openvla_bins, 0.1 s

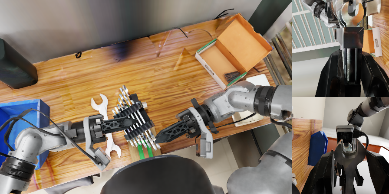R 28 96 539, -89 45 -11, 4 -16 -99, 39. L -31 57 545, 98 -19 8, -5 15 99, 19. Camera 698, 0 -31 -95

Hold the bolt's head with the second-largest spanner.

128 127 126 128 129 128 0 128 128 130 128 129 128 0
